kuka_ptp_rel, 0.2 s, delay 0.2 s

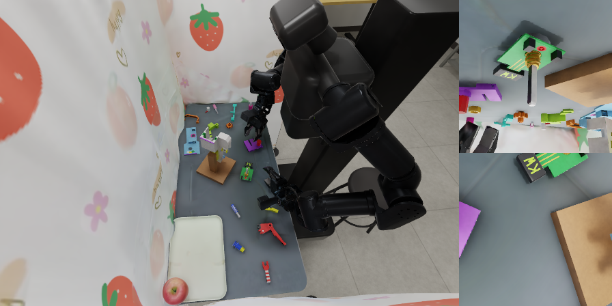R joints 33 -34 27 -146 -31 76 -21, 142 -107 81, 29 27 -92, 61 -79 -4, 50. L joints 51 26 3 -115 67 49 -26, 103 111 70, 32 -85 -42, 11 -40 91, 64. Camera 323 575 956, -5 -56 -83, -100 10 0

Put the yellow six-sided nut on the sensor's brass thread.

R: PTP_REL {A1 4.28, A2 1.41, A3 -5.31, A4 -0.67, A5 -3.25, A6 -0.55, A7 -3.33}
R: GRIP(50.2)
